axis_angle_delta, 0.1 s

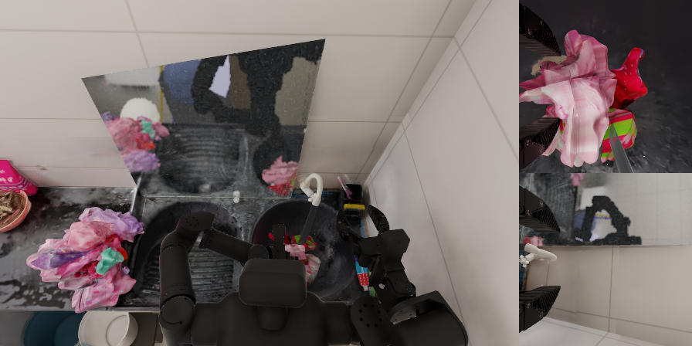R 268 -232 481, 95 12 -28, 13 -99 1, 73. L 301 -84 -97, 21 -15 -96, -2 -99 15, 83. Camera -102 47 1264, 53 -2 -85, -1 -100 2

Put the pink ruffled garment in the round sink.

right gripper: 7.3
left position: -0.1 -0.1 0.2; rotation: -0.53 -0.33 -0.79 0.2; gripper: 8.3
